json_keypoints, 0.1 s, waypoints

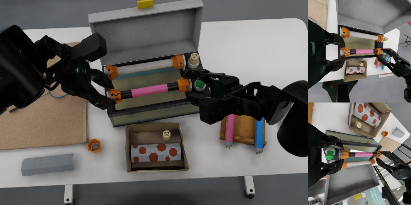R 515 -93 140, 52 59 -62, 71 10 70, 43. L 483 124 142, 2 -50 -86, -98 -16 7, 44. Camera 152 5 824, 41 0 -91, -2 -100 -1
{"right": {"points": [452.3, -163.7, 214.5, 492.7, -96.6, 118.3, 537.1, -90.1, 161.9]}, "left": {"points": [481.2, 184.0, 245.8, 451.9, 118.4, 144.5, 514.6, 128.8, 139.7]}}

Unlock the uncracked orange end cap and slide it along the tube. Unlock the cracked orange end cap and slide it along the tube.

{"right": {"points": [453.1, -163.9, 214.8, 496.2, -95.6, 122.2, 534.1, -90.4, 158.8]}, "left": {"points": [480.4, 183.7, 246.4, 455.3, 120.1, 144.1, 509.4, 128.5, 140.3]}}
